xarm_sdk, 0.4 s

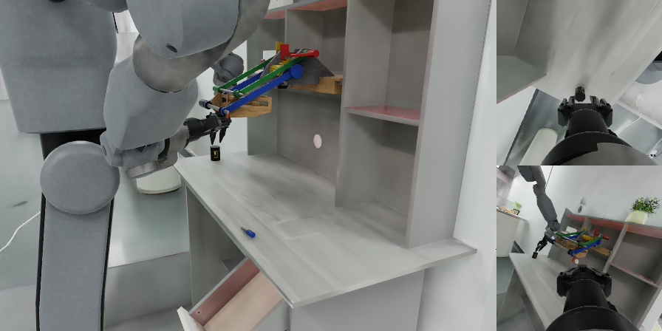R 328 -61 262, 82 57 -1, 53 -76 37, 0. L 488 510 81, -13 18 -97, -86 -52 2, 48. Camera 25 -881 410, 38 88 -28, 92 -40 0
right.set_servo_cartesian([328.4, -60.8, 262.4, 91.4, -68.0, 123.4])
right.set_gripper_position(0)
left.set_servo_cartesian([487.7, 510.1, 80.7, 178.9, 12.8, -59.1])
left.set_gripper_position(403)

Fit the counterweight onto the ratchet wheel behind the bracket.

right.set_servo_cartesian([328.4, -60.8, 262.4, 91.4, -68.1, 123.4])
left.set_servo_cartesian([488.6, 516.7, 69.1, 179.7, 13.8, -58.5])
left.set_gripper_position(405)
